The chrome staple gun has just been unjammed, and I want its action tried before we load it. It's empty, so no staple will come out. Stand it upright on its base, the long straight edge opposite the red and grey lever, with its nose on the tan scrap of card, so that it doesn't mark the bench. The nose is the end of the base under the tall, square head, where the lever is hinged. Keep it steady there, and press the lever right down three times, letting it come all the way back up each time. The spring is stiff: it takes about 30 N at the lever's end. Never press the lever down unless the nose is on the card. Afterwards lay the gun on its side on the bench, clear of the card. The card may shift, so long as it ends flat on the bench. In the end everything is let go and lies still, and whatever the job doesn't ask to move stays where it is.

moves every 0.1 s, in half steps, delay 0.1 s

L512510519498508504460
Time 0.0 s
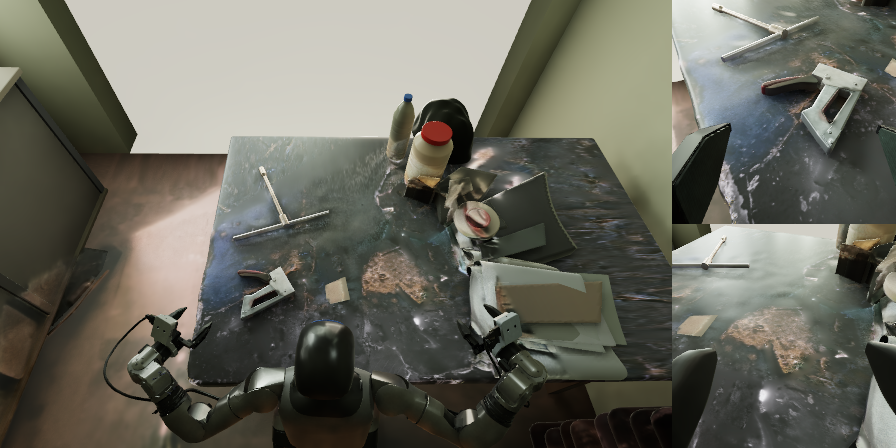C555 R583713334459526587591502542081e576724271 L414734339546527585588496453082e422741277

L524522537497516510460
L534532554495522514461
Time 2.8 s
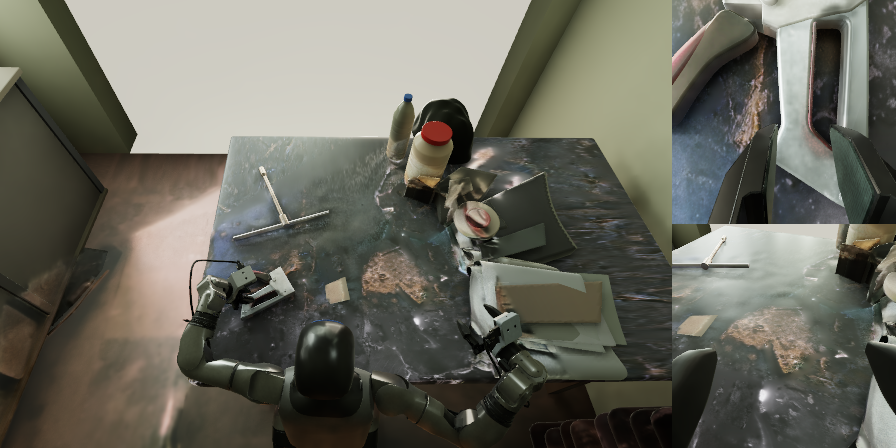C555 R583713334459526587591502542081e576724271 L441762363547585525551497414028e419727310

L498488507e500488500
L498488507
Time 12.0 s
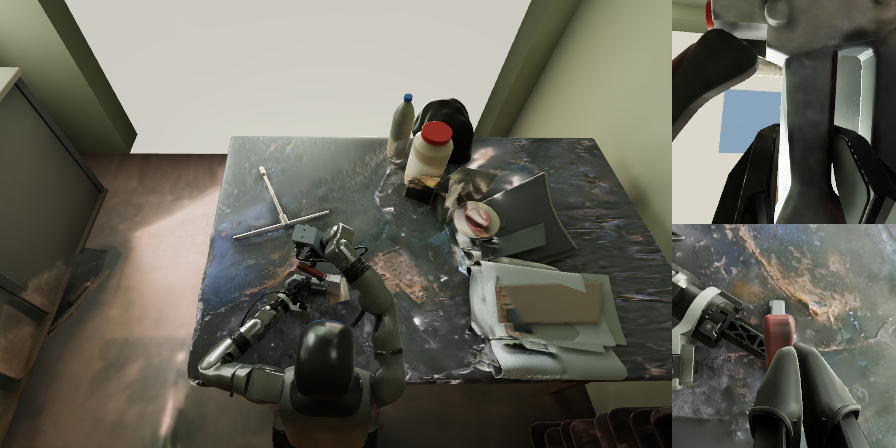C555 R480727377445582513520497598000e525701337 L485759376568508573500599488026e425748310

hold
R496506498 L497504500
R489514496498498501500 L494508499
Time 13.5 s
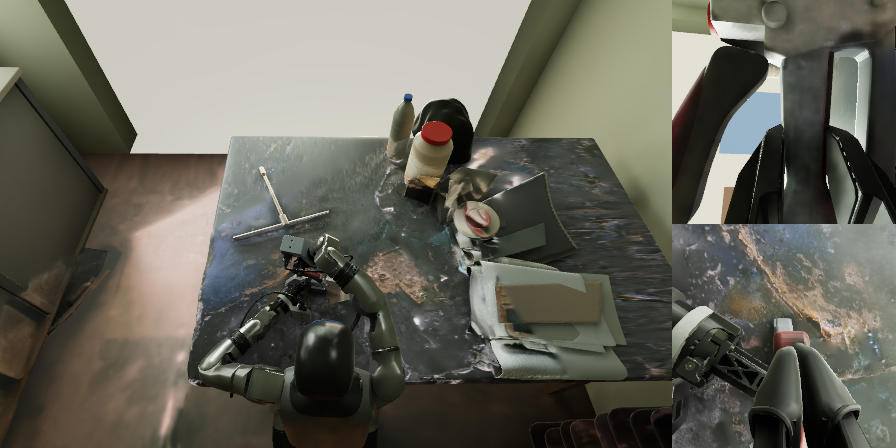C555 R472738376444582513518496598000e522708339 L485760376569507572501599489019e425748310

R498560481484500492500
R499560483484502492500
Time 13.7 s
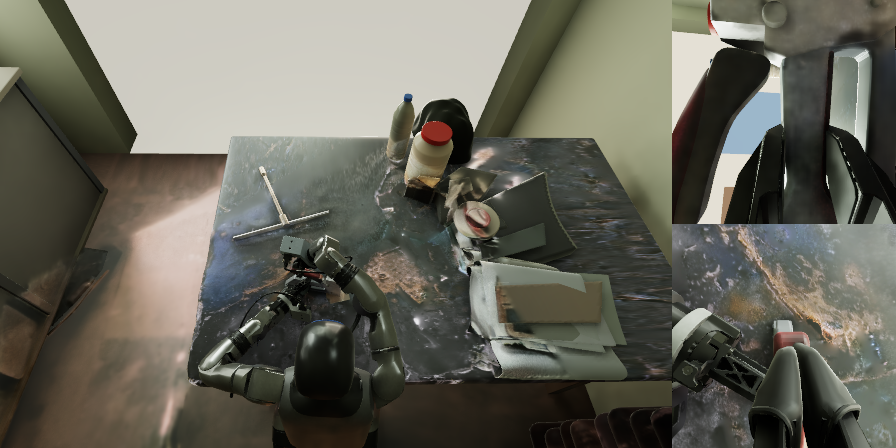C555 R471739376444582514518496598000e522708339 L485760376569507572501599489019e425748310

R499562483484502492500
R501564482483502491500
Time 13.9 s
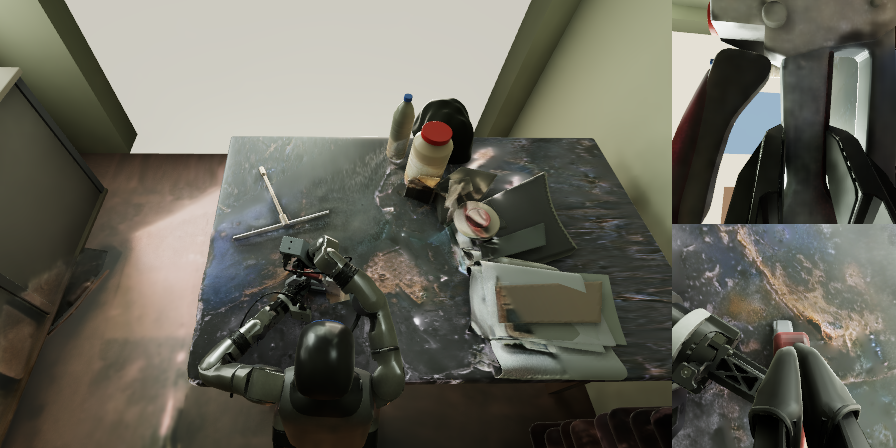C555 R471740376444582514518496598000e522709339 L485760376569507572501599489019e425748310

R501562482483502491500
R504558482483502491500
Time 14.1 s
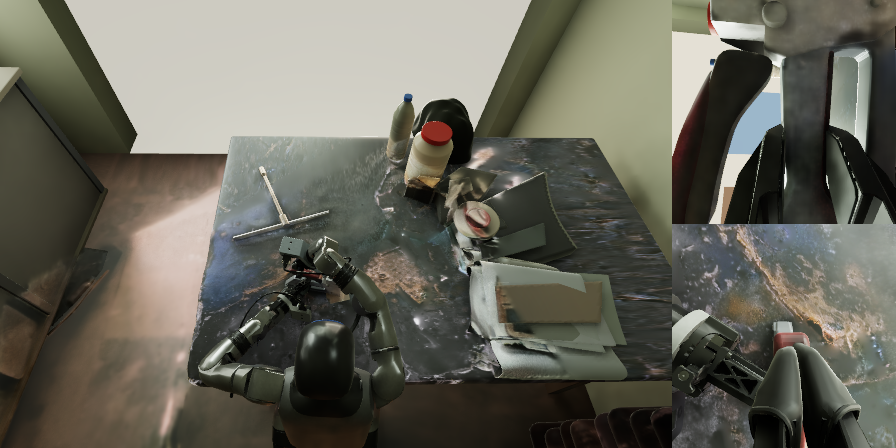C555 R471740377444582514518496598000e522709339 L485760376569507572501599489019e425748310

R504556482483500491500
R504556482484500492500
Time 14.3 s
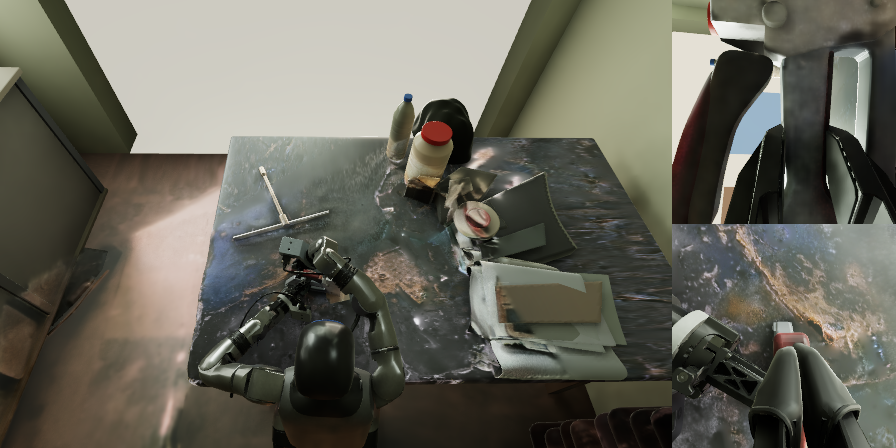C555 R471741377444582514519496598000e521709339 L485760376569507572501599489019e425748310

R504556482485500491500
R505554481485502491500
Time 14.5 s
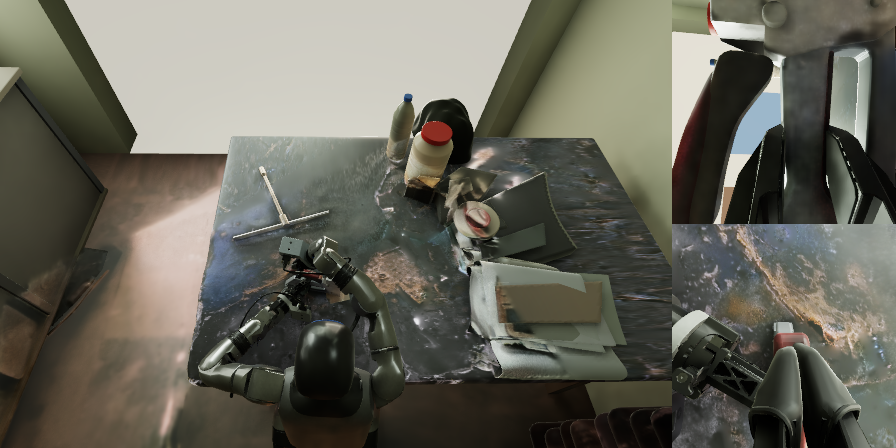C555 R471741377444582514518496598000e521709339 L485760376569507572501599489019e425748310

R505554481483502491500
R505554481483502491500
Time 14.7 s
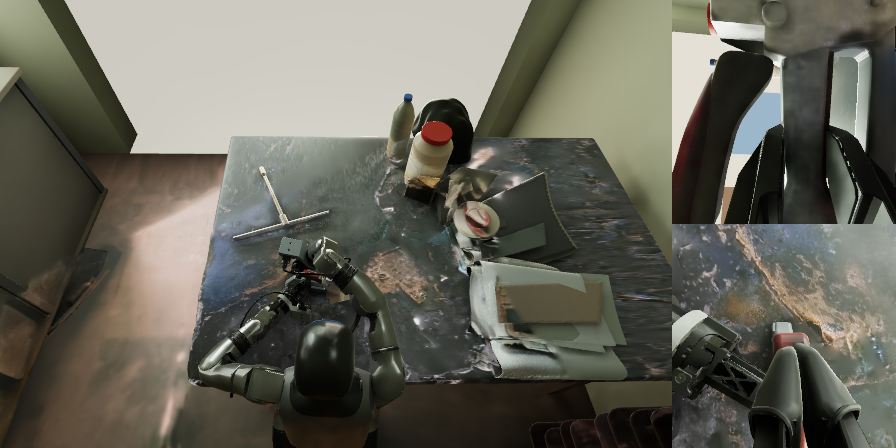C555 R471741377444582515518495598000e522709339 L485760376569507572501599489019e425748310

R505554481483502491500
R504554479483502491500
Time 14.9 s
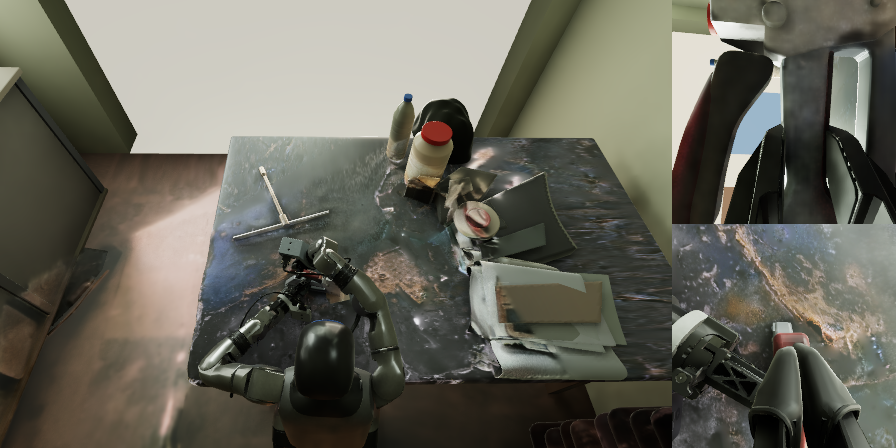C555 R471741377444581514518495598000e522709339 L485760376569507572501599489019e425748310

R505554481483502491500
R507568480481502489500
R507582480479504489500
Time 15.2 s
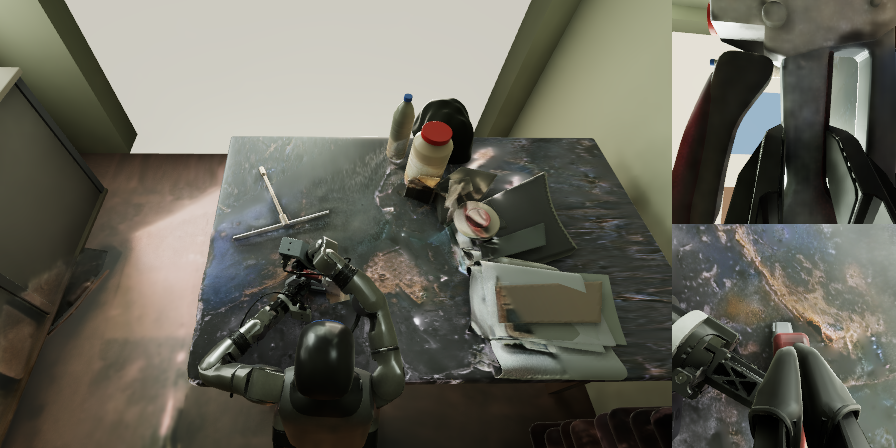C555 R471741377444582515518495598000e522710339 L485760376569507572501599489019e425748310

R509586478479506489500
R513586477477508487500
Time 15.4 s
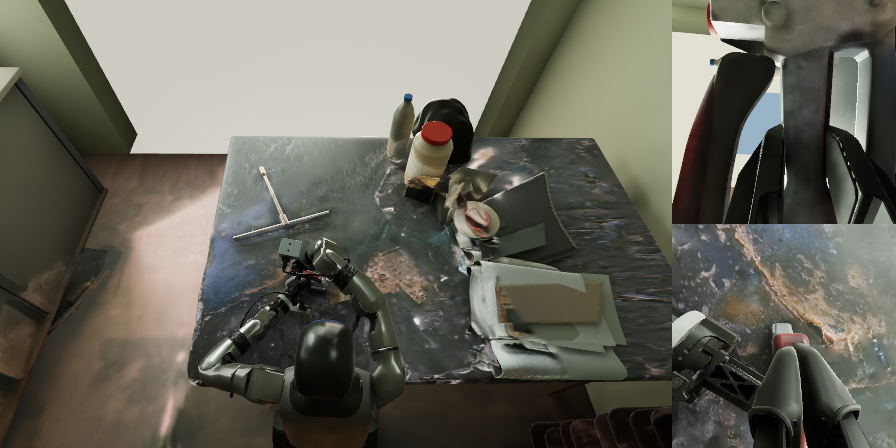C555 R470743377444581515518495598000e522710339 L485760376569507572501599489019e425748310

R516584478477508487500
R519584478476508486500
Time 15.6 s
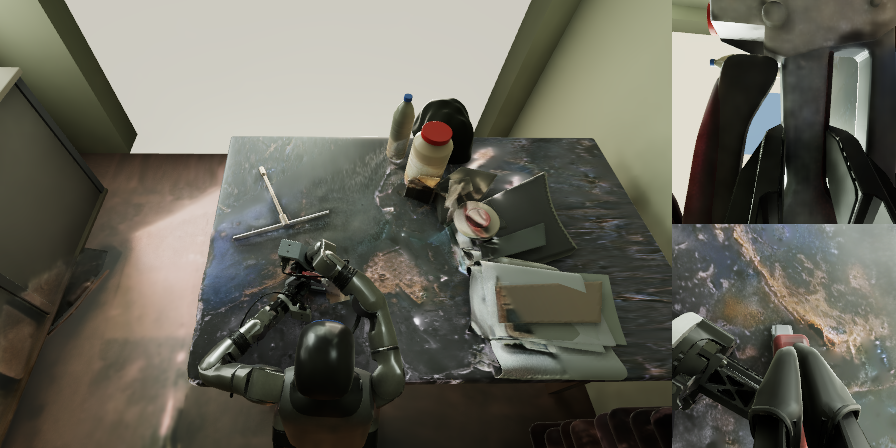C555 R469744377443581515518494598000e522711339 L485760376569507572501599489019e425748310

R521584479476508486500
R523584477475508484500
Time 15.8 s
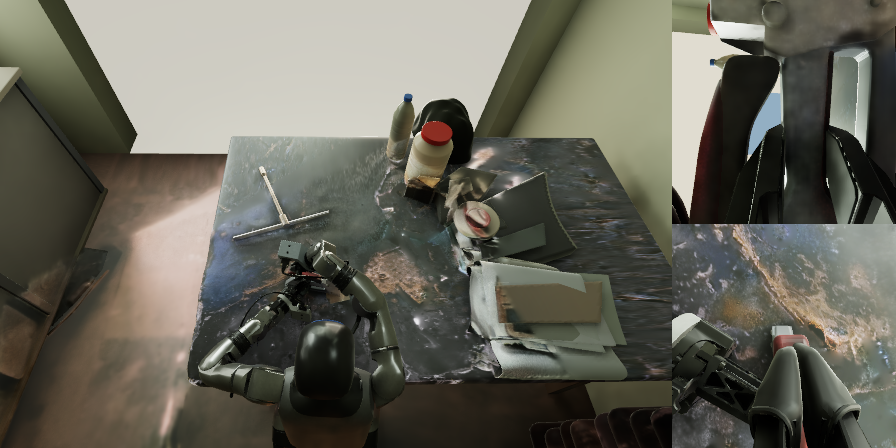C555 R469745377443581515518494598000e522712340 L485760376569507572501599489019e425748310

R519542478479504489500
R514502479481500492500
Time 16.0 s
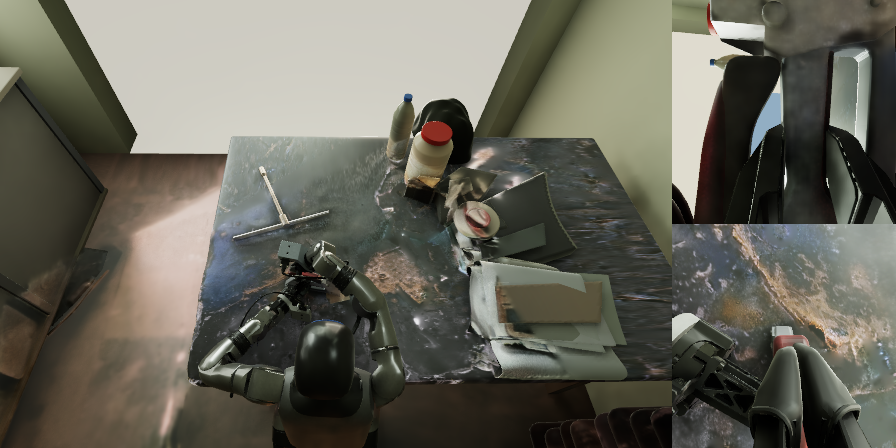C555 R469745377443581515518494598000e522712340 L485760376569507572501599489019e425748310

R519478478485498494500
R519470483488496497500
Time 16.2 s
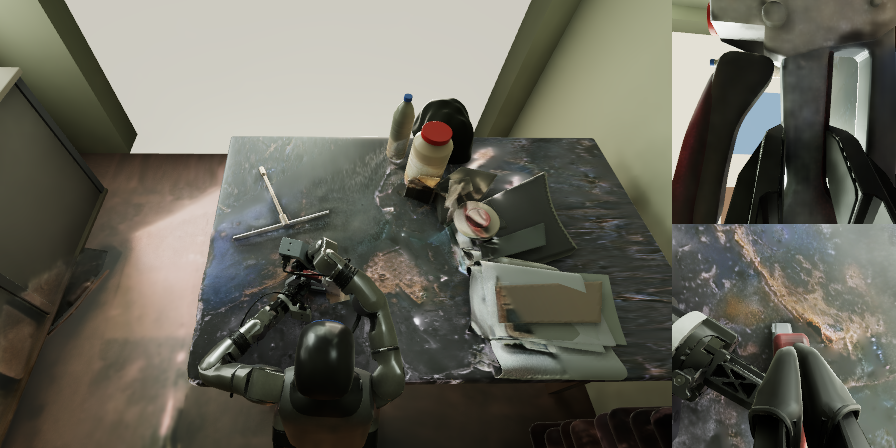C555 R471740377444581515519495598000e522709339 L485760376569507572501599489019e425748310

R527466489493496498500
R532458496497498500500
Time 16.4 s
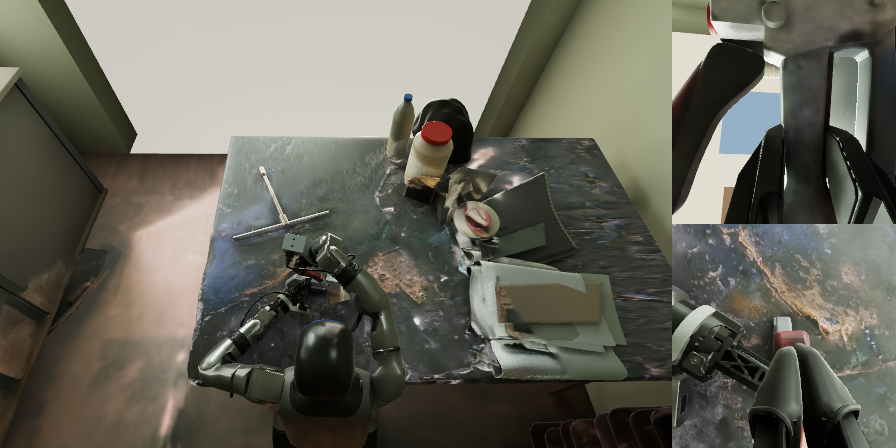C555 R474735376444582514519497598000e523706338 L485760376569507572501599489019e425748310

R529462495
R522468493
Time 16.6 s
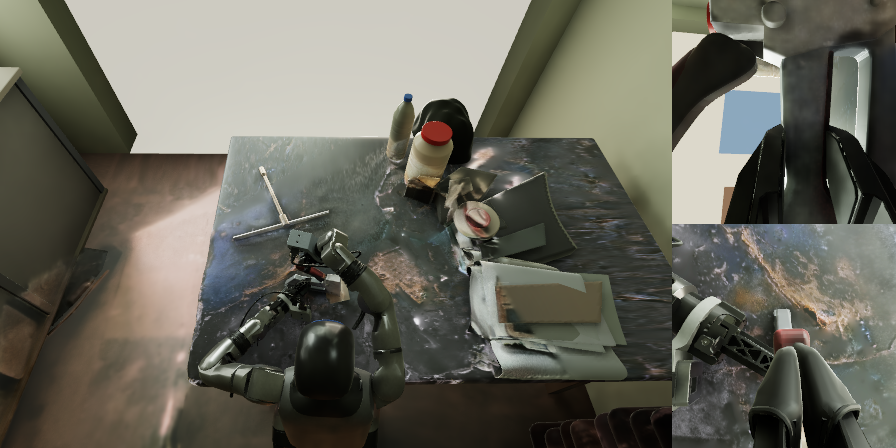C555 R477731376443581513520498598000e525704338 L485760376569508572501599489019e425748310

R514480495
R508490501
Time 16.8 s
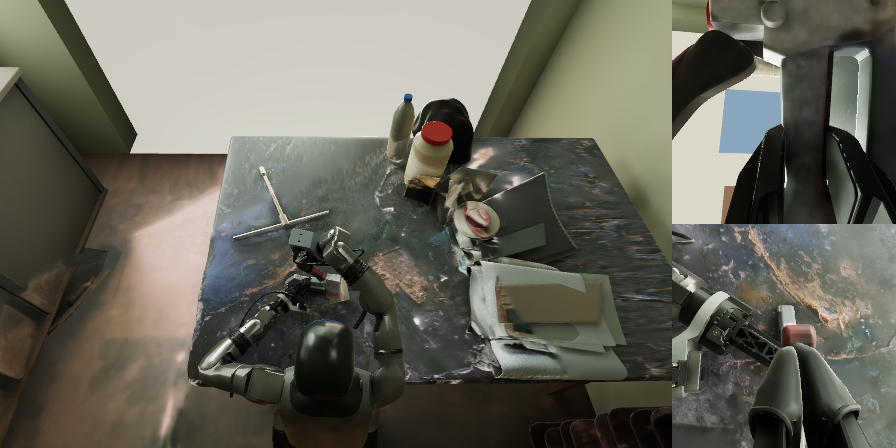C555 R478729375444582511518499598000e525702337 L485760376569508572501599489019e425748310

R491520502500498497500
R479542499498498497500
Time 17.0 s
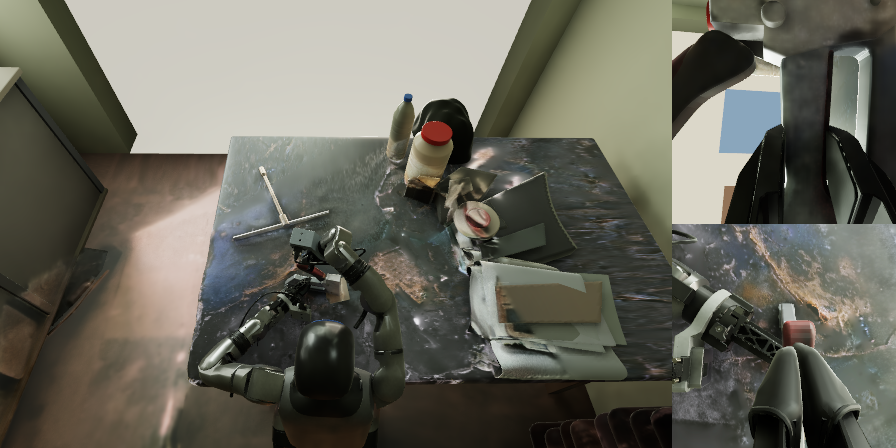C555 R479728374444582511517499598000e526702337 L485760376569508572501599489019e425748310

R468562497495498496500
R462568494495500496500
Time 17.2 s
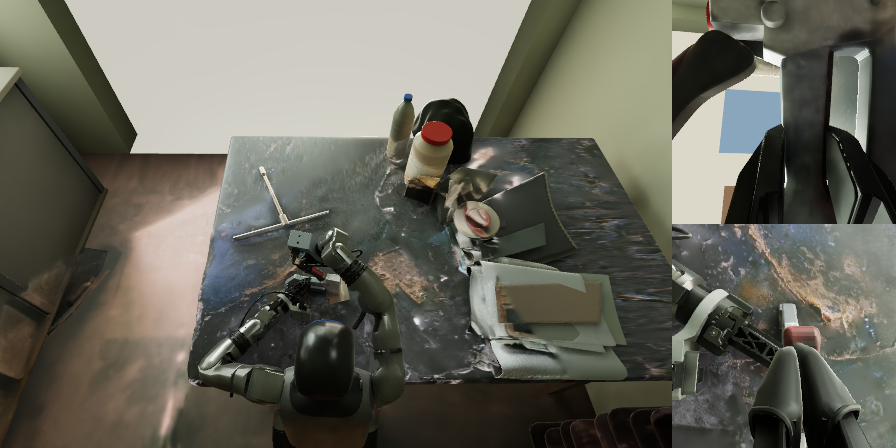C555 R477732375444582510517499599000e524704338 L485760376569508572501599489019e425748310

R470566493494500495500
R481580492490502493500
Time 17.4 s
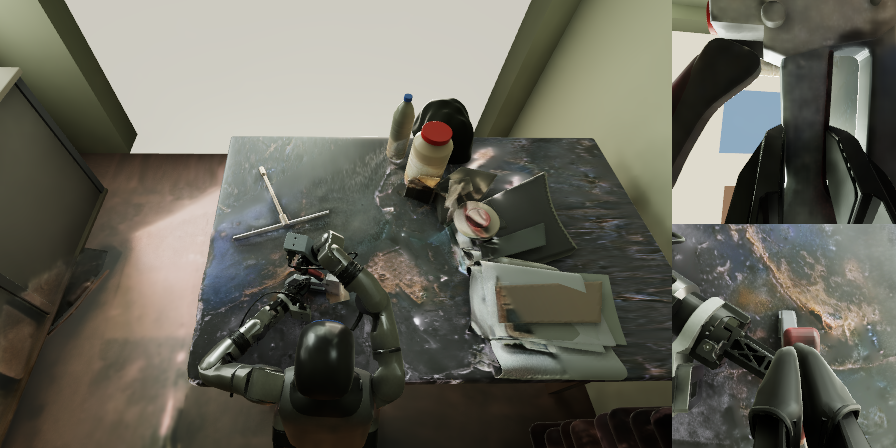C555 R474735375444582512517498598000e523706338 L485760376569508572501599489019e425748310

R486596488487504493500
R490592487485504491500
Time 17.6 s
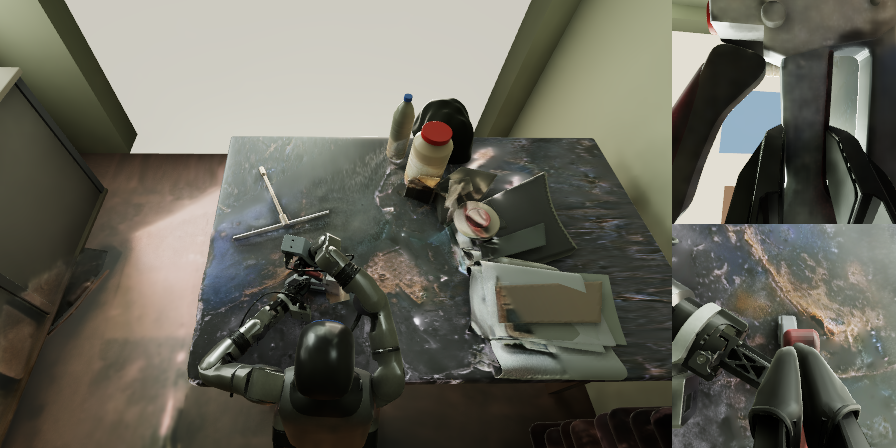C555 R473737375444582512517498598000e522707338 L485760376569508572501599489019e425748310

R499586486484506489500
R509590485483508488500
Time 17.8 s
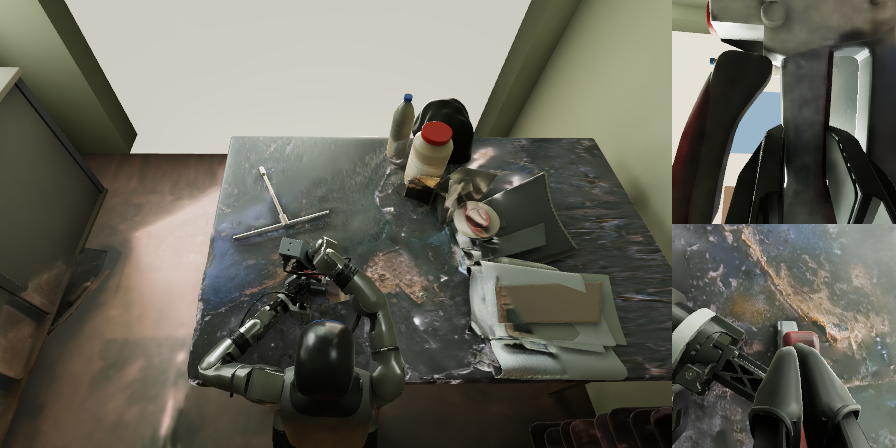C555 R470741376444582513517497598000e522710339 L485760376569508572501599489019e425748310

R512590486482508486500
R516586485481508485500
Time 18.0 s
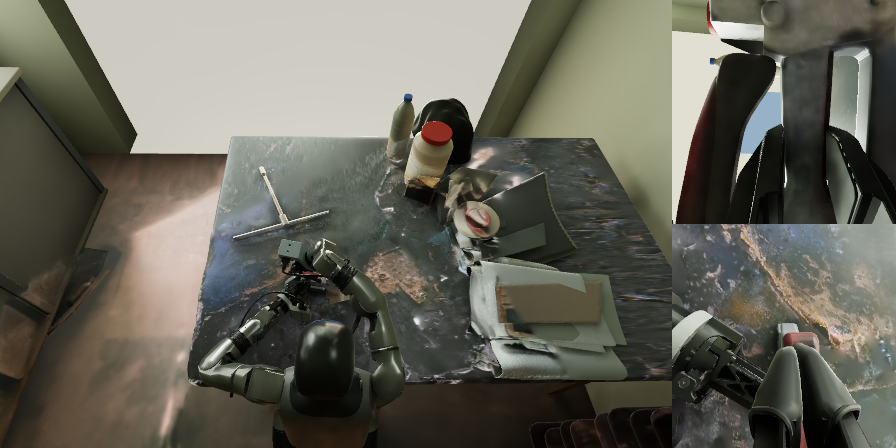C555 R470743376443581513517496598000e522711339 L485760376569508572501599489019e425748310

R521582484479508486500
R519582483479508486500
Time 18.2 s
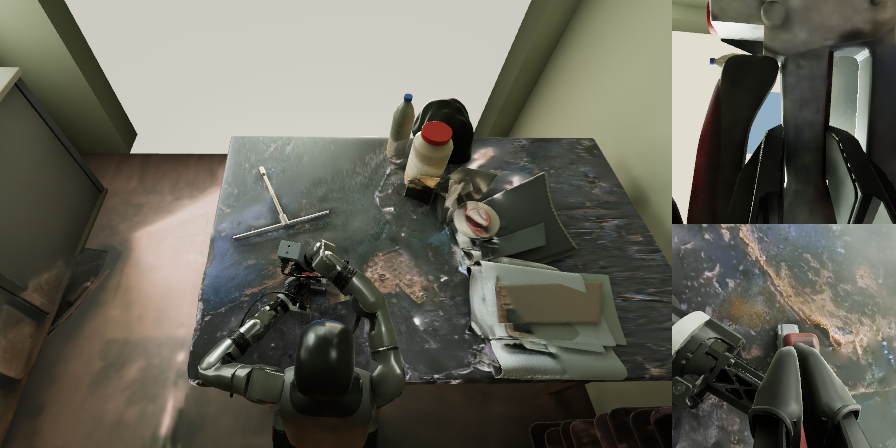C555 R469744376443581513517496598000e522712339 L485760376569507572501599489019e425748310

R522580483479510486500
R525580483478510484500
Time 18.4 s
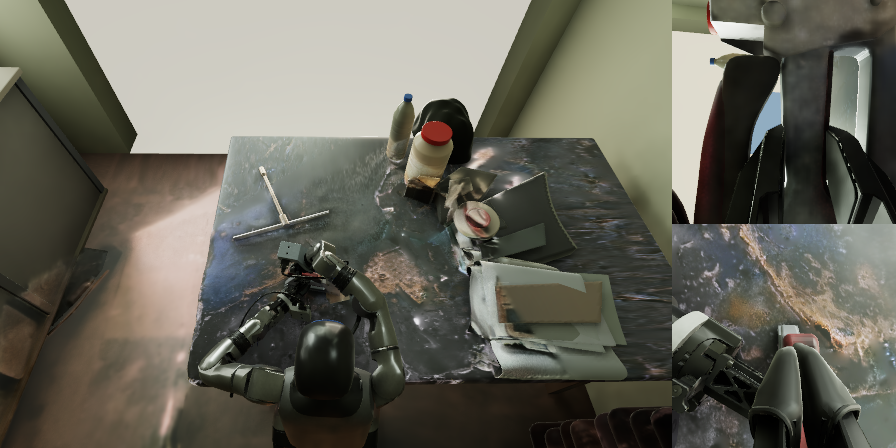C555 R469745376443581513517496598000e522712340 L485760376569507572501599489019e425748310

R519540483481506489500
R515500483485502491500
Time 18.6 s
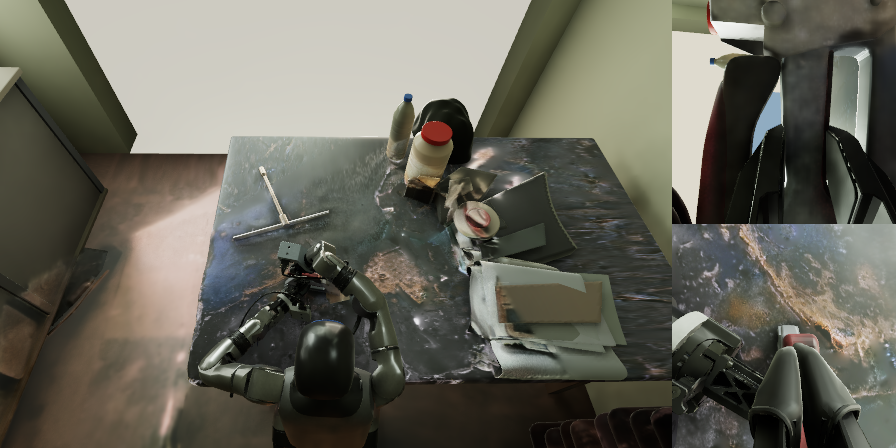C555 R469745376443581513517496598000e522712340 L485760376569507572501599489019e425748310

R519476485487500493500
R521468489489496496500
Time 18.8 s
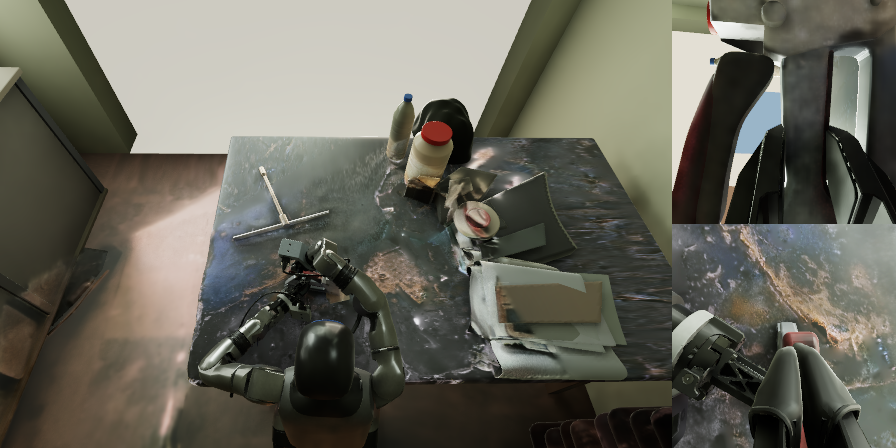C555 R471740376444582513518497598000e522709339 L485760376569507572501599489019e425748310

R529464495496496498500
R535458503502498499500
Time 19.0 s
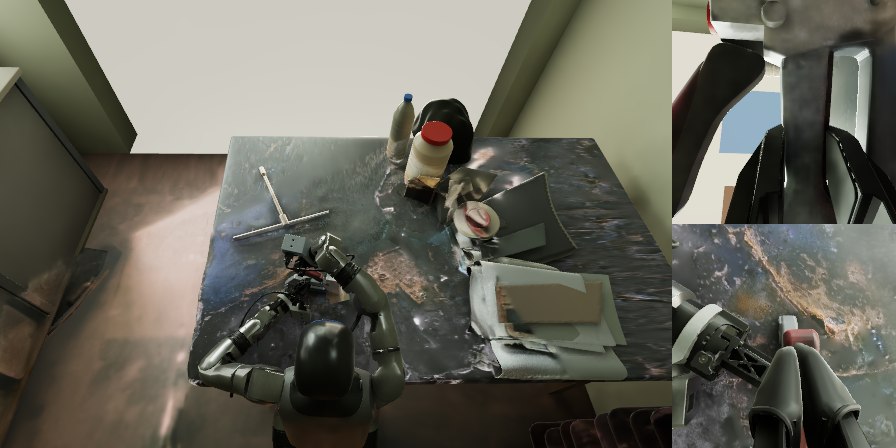C555 R473735375444582512519499598000e523706338 L485760376569507572501599489019e425748310

R528462501
R523466497
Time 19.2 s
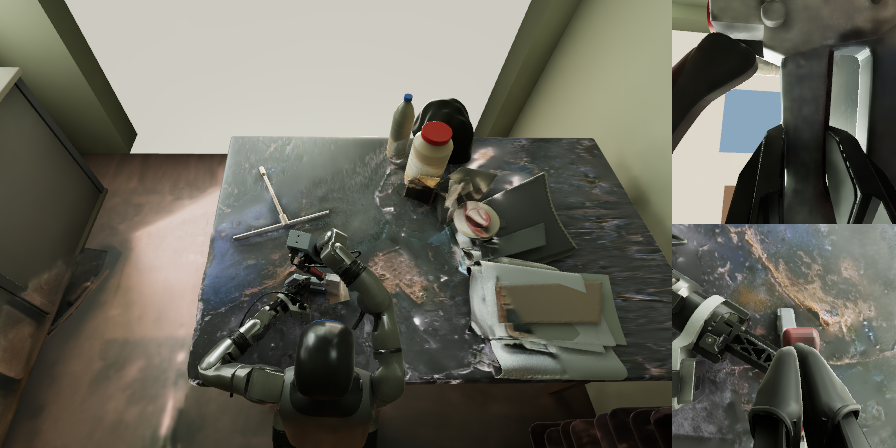C555 R477731375444582512519498598000e524704338 L485760376568507573501599489019e425748310

R516480498
R511492501
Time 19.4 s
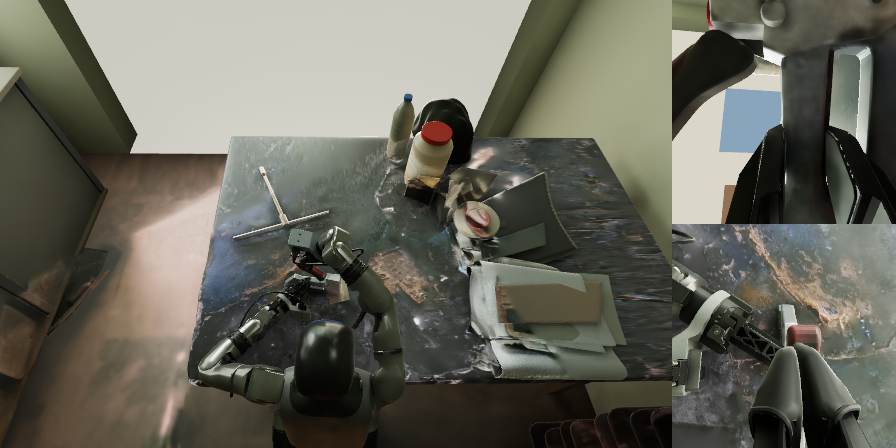C555 R478728375444582511517498599000e525702337 L485760376568507573501599489018e425748310

R493522500499500498500
R478542497498498497500
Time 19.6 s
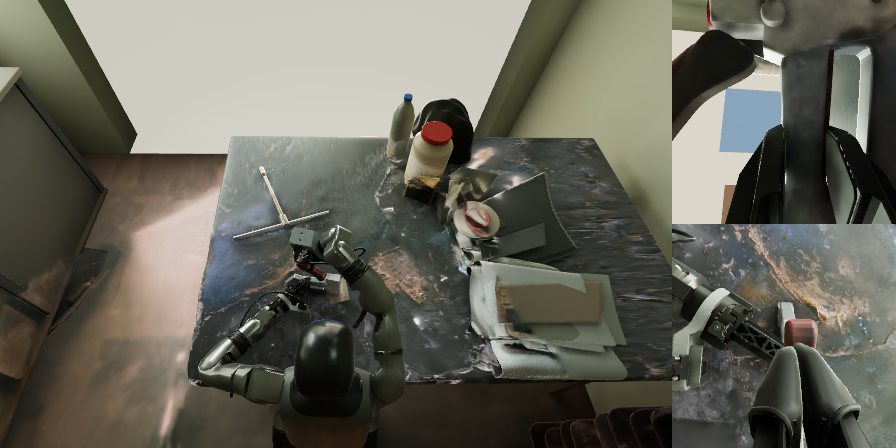C555 R479728375444582511517498598000e525702337 L485760376568507573501599489018e425748310

R465562494495498496500
R462568494493500498500
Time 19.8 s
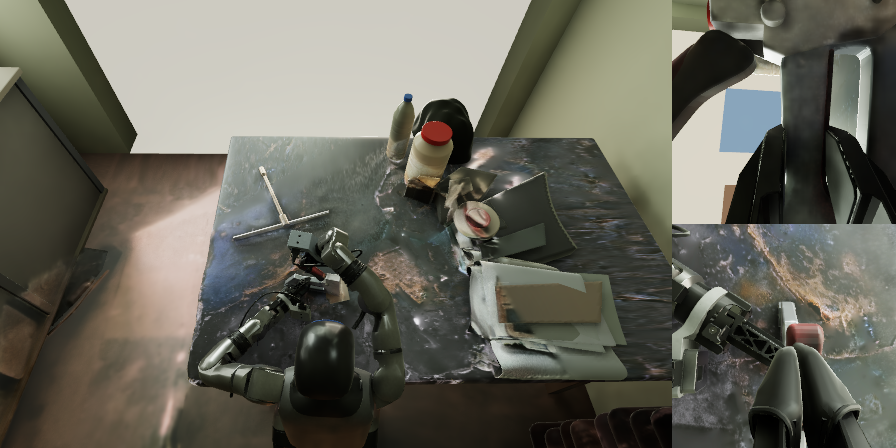C555 R477732375445583511517499598000e524704338 L485760376568507573501599489018e425748310

R470564493493500498500
R480578490489502496500
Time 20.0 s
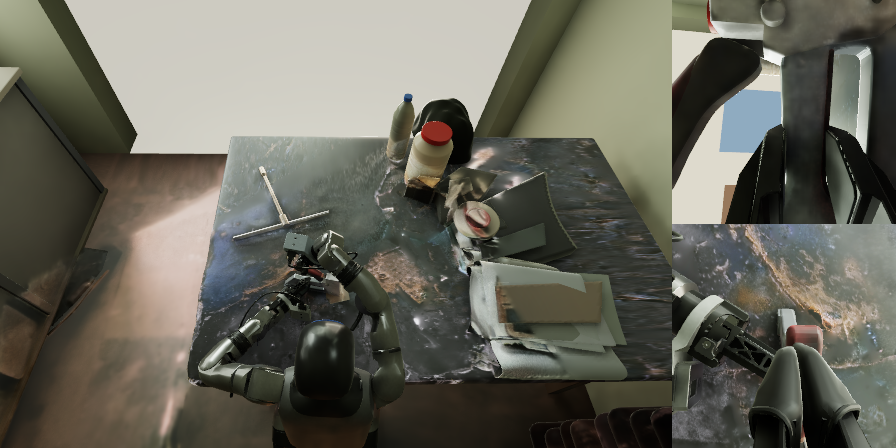C555 R474735375445583512518498598000e523706338 L485760376568507573501599489018e425748310

R486596488487504493500
R489592486487502490500
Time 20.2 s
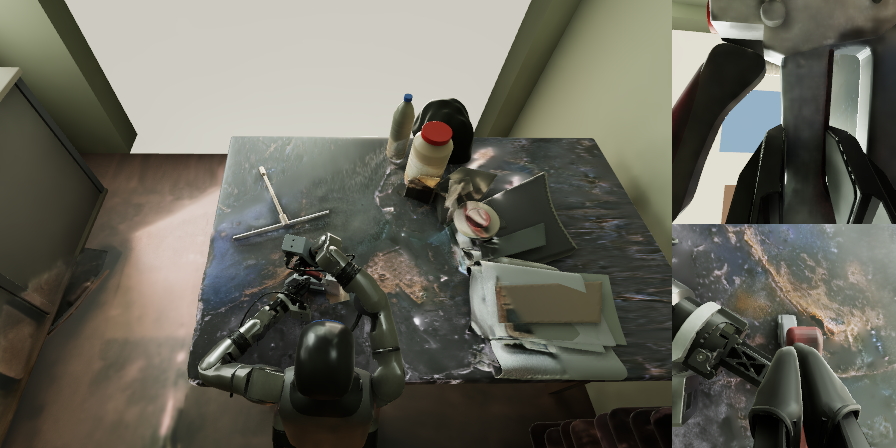C555 R472738376444582512518498598000e522707339 L485760376568507573501599489018e425748310

R499588486484504489500
R506590485483506488500
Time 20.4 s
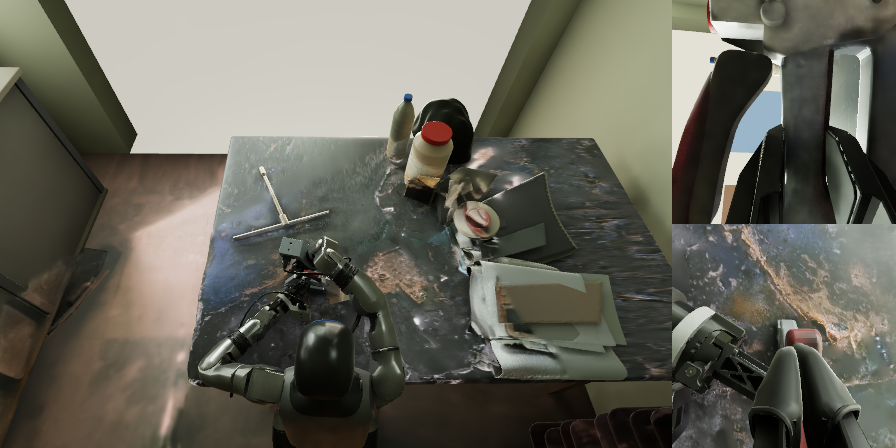C555 R471741376444582513517497598000e522709339 L485760376568507573501599489018e425748310

R511590484482508486500
R516586485481508485500
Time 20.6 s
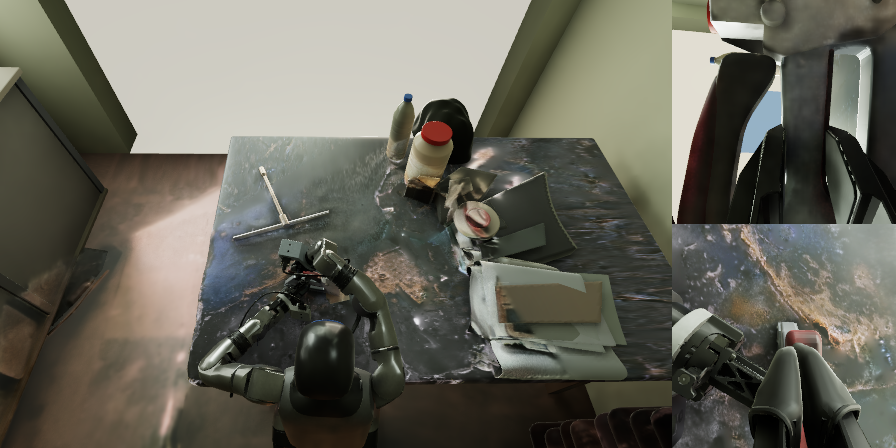C555 R470743376443581513517496598000e522711339 L485760376568507573501599489018e425748310

R518582484479510486500
R519582483479510486500
